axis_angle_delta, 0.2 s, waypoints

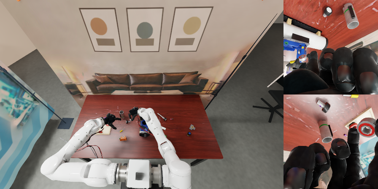R 468 113 231, -58 39 -71, -80 -42 42, 23, tips -52 -138 167, -24 -165 160, -30 -151 102, -14 -149 95, -3 -130 70. L 411 253 245, -14 -40 -91, 94 -34 0, 73, tips -57 112 204, -35 196 198, -1 133 118, 2 131 100, 14 126 83. Camera -71 -30 1282, 63 4 -77, 4 -100 -2

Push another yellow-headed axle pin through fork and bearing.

right position: 1.0 -1.8 3.2; rotation: 0.72 0.69 0.00 8.8; gripper: 1.5; thumb: 0.0 0.0 0.0; index: 0.0 -0.1 0.0; little: 0.0 0.0 0.0
left gripper: 7.5; thumb: 0.1 0.0 0.0; index: 0.0 0.0 0.0; ring: 0.0 0.0 0.0; little: 0.0 0.0 0.0
